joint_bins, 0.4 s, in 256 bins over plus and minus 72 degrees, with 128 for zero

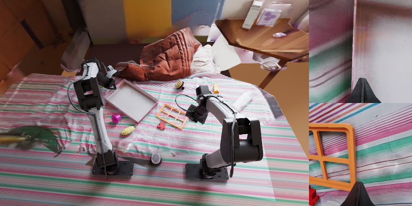R joints 6 83 49 -47 -13 35, 260 -166 62, 14 23 -96, -45 -85 -27, 0. L joints 17 142 124 -69 26 47, 490 308 42, 17 -40 -90, -53 -81 26, 0. Camera -160 4 842, 56 4 -83, 4 -100 -2

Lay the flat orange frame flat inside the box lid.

128 128 127 129 128 128 0 116 102 97 137 127 114 0
